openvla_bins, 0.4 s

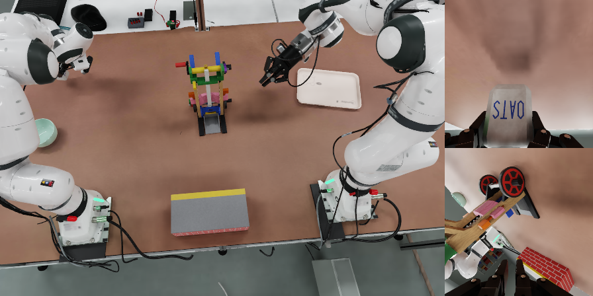R 171 -272 1060, -72 66 20, 67 59 45, 14. L -789 -378 1247, -70 25 67, -7 91 -42, 55. Camera 1050, -1 -42 -91

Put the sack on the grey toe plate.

128 128 128 128 128 128 42 161 168 82 128 137 151 43
